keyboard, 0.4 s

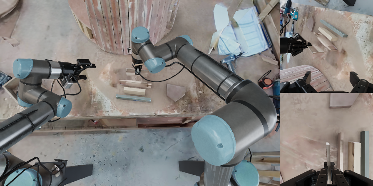R 12 865 473, -1 100 0, -14 0 -99, 8. L -235 774 415, 62 71 34, -62 71 -33, 88. Camera 985, 2 93 36, 100 -2 0

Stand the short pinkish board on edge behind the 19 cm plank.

R> f24 e1 x8
